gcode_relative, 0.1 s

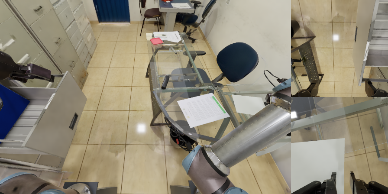R 508 -874 40, 0 1 -100, -24 -97 -1, 28. L 370 358 430, 47 -1 -88, 1 100 -1, 88. Camera 75 -4 732, 58 -1 -81, -1 -100 1

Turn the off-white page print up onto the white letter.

T1 G91 G1 X0.4 Y-0.2 Z-0.8 A0.0 B0.0 C0.0 S28.6
